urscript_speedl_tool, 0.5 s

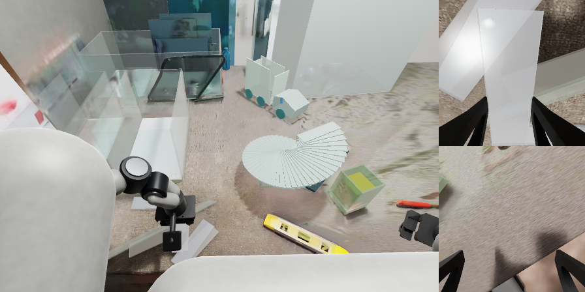R 495 552 211, 22 91 35, 85 0 -53, 89. L -122 606 283, 2 100 0, -100 2 -5, 42. Base. Camera 650, -1 71 70, 100 2 0

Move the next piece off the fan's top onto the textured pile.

speedl(in_tool([0.000, 0.000, 0.000, 0.00, 0.00, 0.00]), a=5) # right
rq_move(2) # right
speedl(in_tool([-0.047, 0.054, 0.001, -0.01, -0.02, -0.74]), a=5) # left
rq_move(177) # left
set_base([0.000, 0.000, 0.000])
